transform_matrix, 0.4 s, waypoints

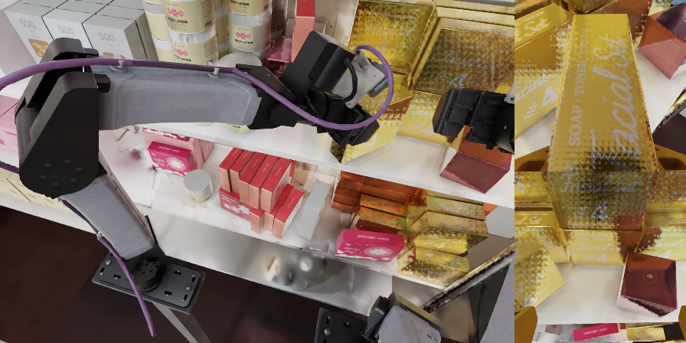R 275 -269 204, 85 -2 -53, -2 -100 1, 93. L 328 -110 114, 59 -63 -51, -73 -69 1, 42. Camera -140 -46 498, 59 18 -78, 29 -96 0
right matrix: 0.530 -0.019 0.848 0.275 -0.001 -1.000 -0.022 -0.269 0.848 0.011 -0.530 0.204; gripper: 0.093
left matrix: 0.356 -0.727 0.587 0.328 -0.364 -0.686 -0.629 -0.110 0.861 0.010 -0.509 0.114; gripper: 0.042

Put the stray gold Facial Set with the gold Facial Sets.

right matrix: 0.529 -0.019 0.848 0.275 -0.001 -1.000 -0.022 -0.269 0.848 0.011 -0.529 0.204
left matrix: 0.344 -0.737 0.582 0.335 -0.373 -0.676 -0.635 -0.116 0.862 0.001 -0.507 0.100; gripper: 0.022
